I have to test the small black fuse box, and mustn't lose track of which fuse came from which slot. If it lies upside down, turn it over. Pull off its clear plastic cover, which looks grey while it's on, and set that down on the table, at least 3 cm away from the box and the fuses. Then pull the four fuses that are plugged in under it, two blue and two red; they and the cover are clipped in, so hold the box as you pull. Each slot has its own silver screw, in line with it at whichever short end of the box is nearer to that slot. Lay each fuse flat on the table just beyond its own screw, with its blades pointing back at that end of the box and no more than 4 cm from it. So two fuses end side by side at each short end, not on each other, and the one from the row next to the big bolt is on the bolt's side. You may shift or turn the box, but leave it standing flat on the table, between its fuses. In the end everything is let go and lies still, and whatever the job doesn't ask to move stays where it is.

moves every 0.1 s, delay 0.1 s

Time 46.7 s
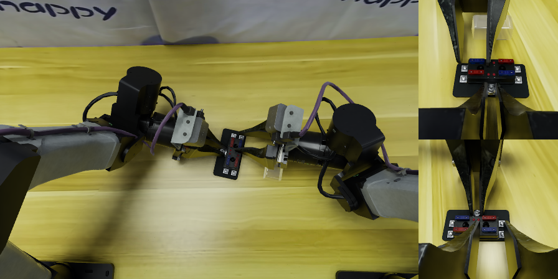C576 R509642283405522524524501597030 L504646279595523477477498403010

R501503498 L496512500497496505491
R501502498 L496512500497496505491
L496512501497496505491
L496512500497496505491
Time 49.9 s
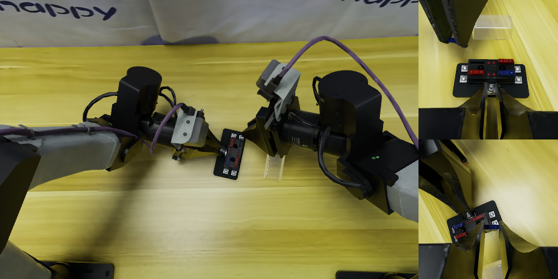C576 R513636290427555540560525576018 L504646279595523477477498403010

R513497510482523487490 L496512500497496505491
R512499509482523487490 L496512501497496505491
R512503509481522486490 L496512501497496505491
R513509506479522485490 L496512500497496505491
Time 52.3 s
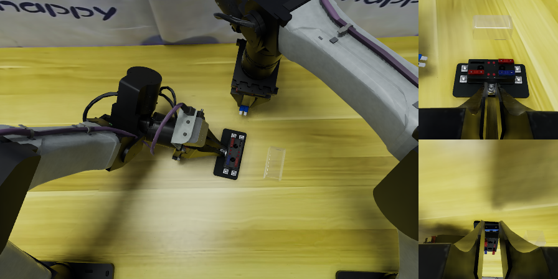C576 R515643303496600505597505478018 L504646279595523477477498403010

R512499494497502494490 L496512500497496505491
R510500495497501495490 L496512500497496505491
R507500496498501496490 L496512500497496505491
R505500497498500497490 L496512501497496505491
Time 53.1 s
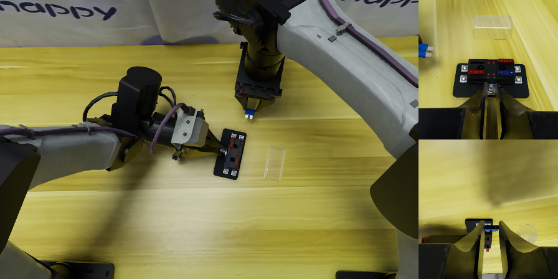C576 R517642301502600502597498476018 L504646279595523477477498403010

L496512500497496505491
R499504499500501501490 L496512500497496505491
R498508497 L496512501497496505491
R498514496 L496512501497496505491
R498517496501502501490 L496512500497496505491
R496514500502502502490 L496512500497496505491
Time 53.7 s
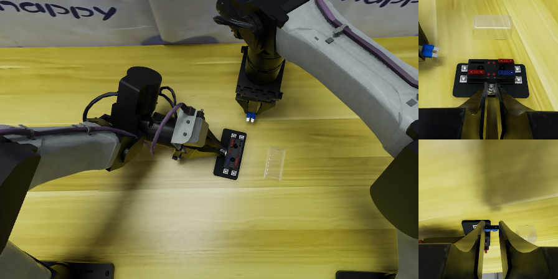C576 R519646299504600499597496476018 L504646279595523477477498403010

R494511503504502503490 L496512500497496505491
R493508504504501503490 L496512500497496505491
R494506503504501503490 L496512500497496505491
R493505503504501503490 L496512500497496505491
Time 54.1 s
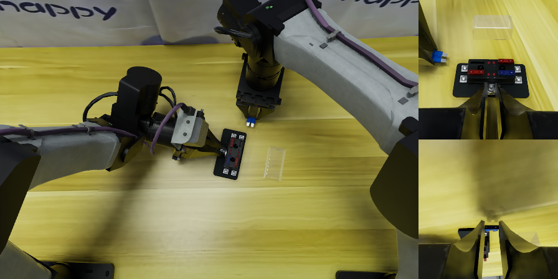C576 R519649299504600499597496474018 L504646279595523477477498403010

R494507503503500503490 L496512500497496505491
R494506502503500502490 L496512501497496505491
R494504502503500502490 L496512501497496505491
R495504501503500502490 L496512501497496505491
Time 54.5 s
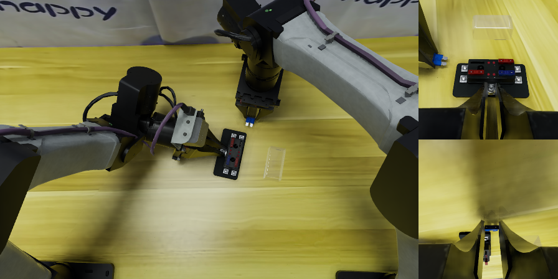C576 R518650300503600500596497474018 L504646279595523477477498403010

R495503501502500502490 L496512500497496505491
R495503501502500502490 L496512500497496505491
R495501502503500502490 L496512500497496505491
R495501502503500502490 L496512500497496505491
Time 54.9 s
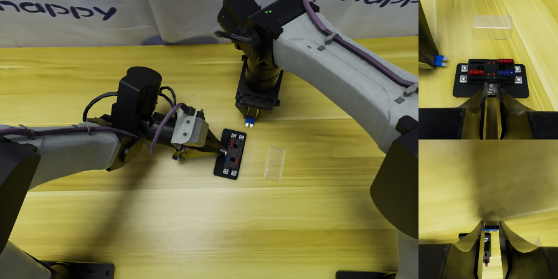C576 R518651300503600500596497473018 L504646279595523477477498403010

R495501501 L496512500497496505491
R495498501 L496512500497496505491
R496496501 L496512500497496505491
R496496501 L496512500497496505491
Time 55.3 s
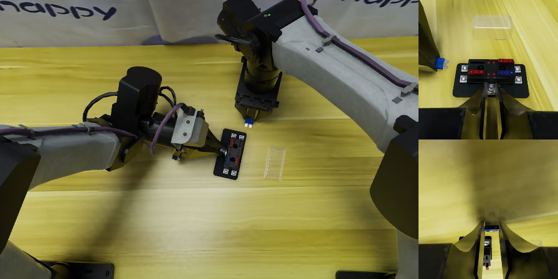C576 R518652300503600501596497473018 L504646279595523477477498403010

R497496500 L496512501497496505491
R498496500 L496512501497496505491
R500497501 L496512501497496505491
R501497501 L496512500497496505491
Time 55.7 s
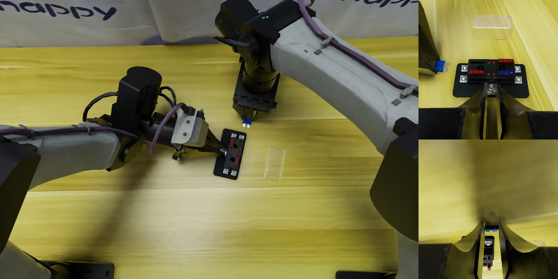C576 R517652300502600502596498474018 L504646279595523477477498403010

R501497501 L496512500497496505491
R501497501 L496512500497496505491
R501497501 L496512500497496505491
R501497501 L496512500497496505491
R501497501 L496512500497496505491
R501497501 L496512501497496505491
R501497501 L496512500497496505491
R501498500 L496512500497496505491
L496512500497496505491
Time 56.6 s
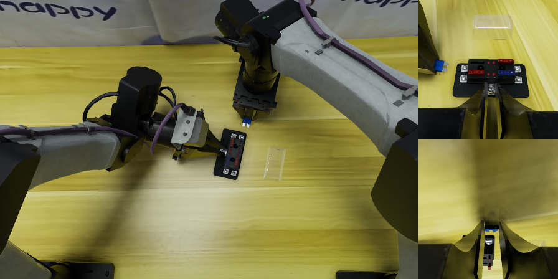C576 R517651300502600503596499473018 L504646279595523477477498403010

L496512501497496505491
L496512500497496505491
L496512500497496505491
R501500500499500500521 L496512500497496505491
R501500500499500500521 L496512501497496505491
R500500499499499500519 L496512501497496505491
L496512500497496505491
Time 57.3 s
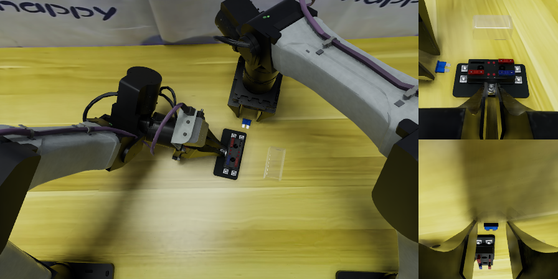C576 R517651300502600503596499473038 L504646279595523477477498403010

L496512500497496505491
L496512500497496505491
L496512500497496505491
R500493499 L496512500497496505491
R500487499 L496512500497496505491
R500473498502497501500 L496512501497496505491
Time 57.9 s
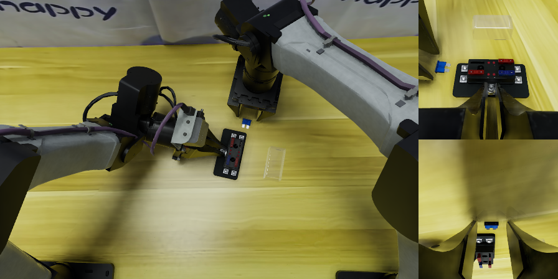C576 R517650300501600503596499474038 L504646279595523477477498403010

R502461496504495502500 L496512501497496505491
R503463493508490505500 L496512501497496505491
R504469493513485508500 L496512500497496505491
R504484491516482510500 L496512500497496505491
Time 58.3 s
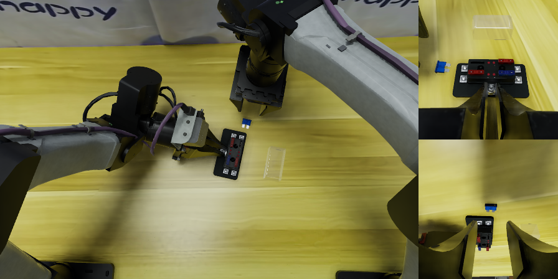C576 R518638298497600509598504480038 L504646279595523477477498403010

R500496495518480511500 L496512500497496505491
R495501502520479513500 L496512500497496505491
R490500506522478514500 L496512500497496505491
R488497507523478515500 L496512500497496505491
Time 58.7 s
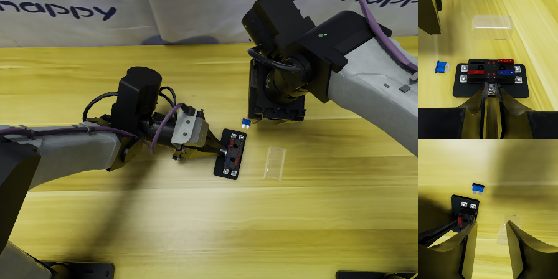C576 R523637292488597521599512499038 L504646279595523477477498403010

R487494508523478516500 L496512500497496505491
R486493508524477517500 L496512500497496505491
R485493507524477517500 L496512500497496505491
R485493505524477517500 L496512501497496505491
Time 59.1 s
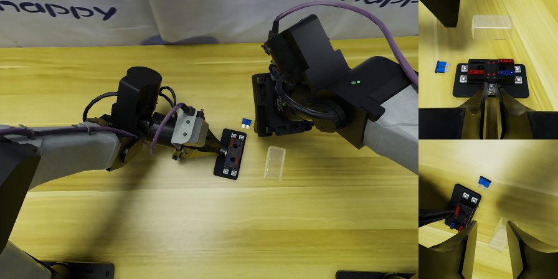C576 R522636289472590532595522522038 L504646279595523477477498403010

R485492505525478517500 L496512501497496505491
R484491505525478517500 L496512501497496505491
R483490504525478517500 L496512500497496505491
R482489503526477517500 L496512500497496505491
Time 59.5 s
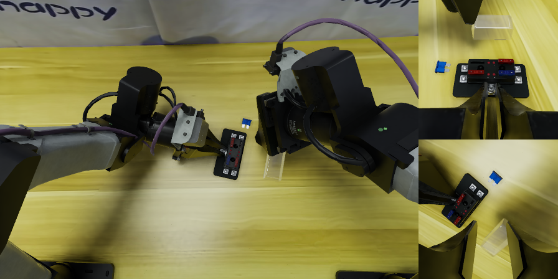C576 R522636286454580539585527544038 L504646279595523477477498403010

R482488501526477518500 L496512500497496505491
R482487499526477518500 L496512500497496505491
R481486498527477518500 L496512500497496505491
R480485497527477518500 L496512500497496505491
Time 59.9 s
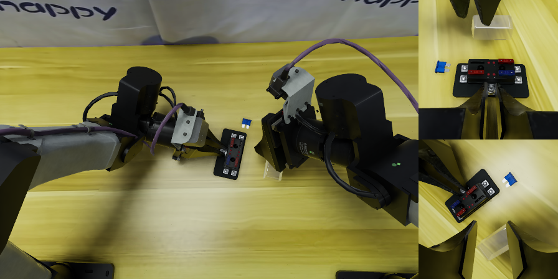C576 R520637281438567541571527564038 L504646279595523477477498403010

R480484495527476519500 L496512500497496505491
R481482495528477519500 L496512501497496505491
R482481493528476519500 L496512500497496505491
R482480491529476519500 L496512500497496505491
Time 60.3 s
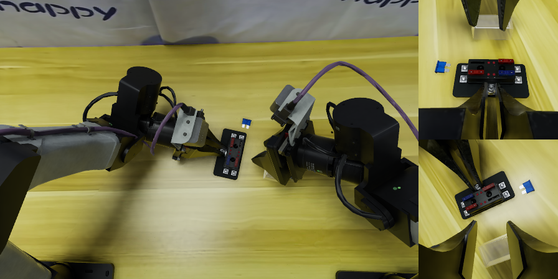C576 R517638277423552537554523581038 L504646279595523477477498403010

R482479490529476519500 L496512500497496505491
R481483491527478517500 L496512501497496505491
R480489492524480515500 L496512501497496505491
R482494494520483513500 L496512500497496505491
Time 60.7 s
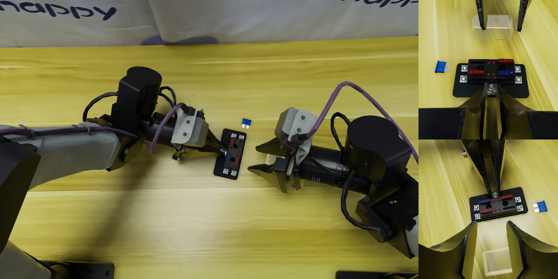C576 R514636274411535529535513593038 L504646279595523477477498403010

R486493494516487511500 L496512500497496505491
R488492497513491509500 L496512500497496505491
R489493498511494507500 L496512500497496505491
R489499498508496505500 L496512500497496505491
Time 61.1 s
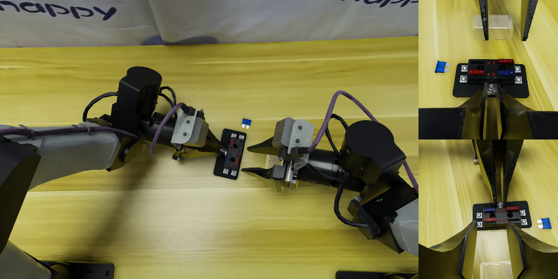C576 R511636274407527525528506596038 L504646279595523477477498403010

R489502497506496504500 L496512500497496505491
R489504497506496503500 L496512501497496505491
R492501498505497503500 L496512501497496505491
R494499499505498503500 L496512501497496505491
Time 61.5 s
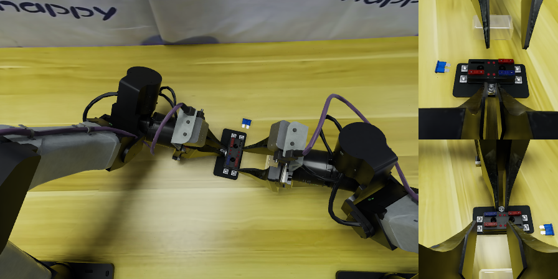C576 R509638273406526523526506596038 L504646279595523477477498403010

R495496500506499503500 L496512500497496505491
R495497500505499503500 L496512500497496505491
R495497499505499503500 L496512500497496505491
R496498500505499503500 L496512500497496505491
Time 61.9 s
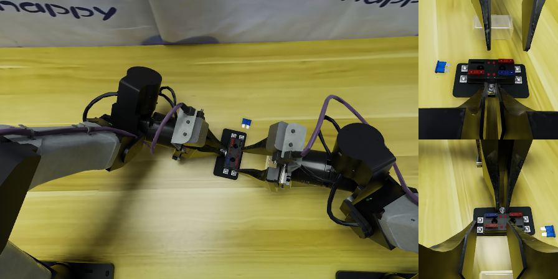C576 R508637273406525523525505597038 L504646279595523477477498403010

R497498500504499503500 L496512500497496505491
R499498500504500502500 L496512500497496505491
R499496500503500502500 L496512500497496505491
R499496500 L496512501497496505491
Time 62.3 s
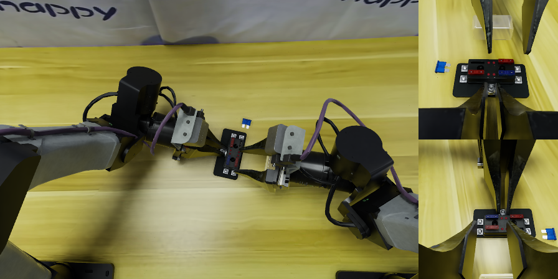C576 R508638273405523523524503597038 L504646279595523477477498403010

R499497501 L496512501497496505491
L496512500497496505491
L496512500497496505491
L496512500497496505491
